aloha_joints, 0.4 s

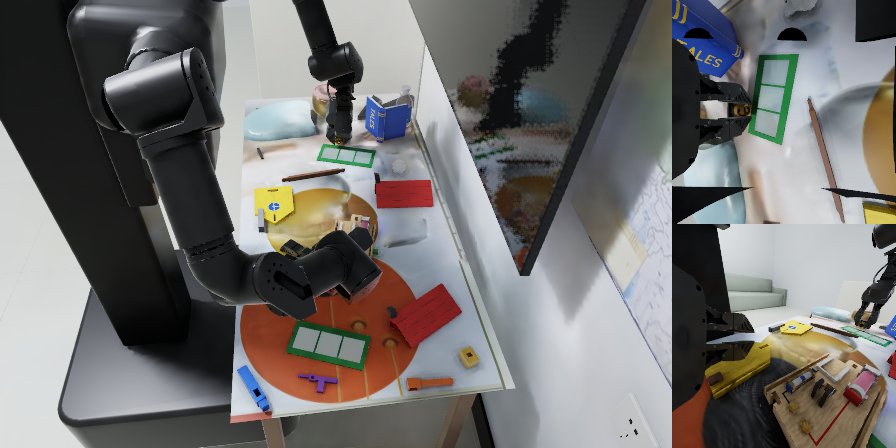R joints -19 -37 57 -86 -55 57 47, 154 -28 60, -49 74 -47, 38 -31 -87, 17. L joints -89 54 -148 -94 17 38 -29, 332 471 32, 3 34 -94, -99 13 2, 25. Camera 194 -895 1032, 7 70 -71, 100 -9 0
[-1.562, 0.935, -2.576, -1.638, 0.303, 0.656, -0.499, 0.23, -0.338, -0.647, 0.992, -1.501, -0.951, 1.002, 0.824, 0.15]

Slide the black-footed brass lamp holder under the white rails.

[-1.717, 1.043, -2.618, -1.804, 0.276, 0.704, -0.526, 0.00, -0.338, -0.647, 0.992, -1.501, -0.951, 1.002, 0.824, 0.15]
